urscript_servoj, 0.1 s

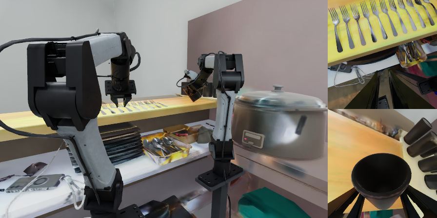R joints -31 86 90 -47 -14 -41, 375 -410 299, 74 -16 -65, 11 -93 36, 68. L joints -40 66 83 -72 -14 -19, 231 91 292, 59 -17 -79, -28 -96 0, 24. Camera -401 311 400, 82 -54 -20, -55 -83 0
servoj([-0.5393, 1.4973, 1.5749, -0.8204, -0.2417, -0.7158]) # right
rq_move(79) # right
servoj([-0.6965, 1.1571, 1.4448, -1.2488, -0.2494, -0.3383]) # left
rq_move(192) # left

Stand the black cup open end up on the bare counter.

servoj([-0.5586, 1.3892, 1.3740, -0.5088, -0.2981, -0.4585]) # right
rq_move(186) # right
rq_move(191) # left
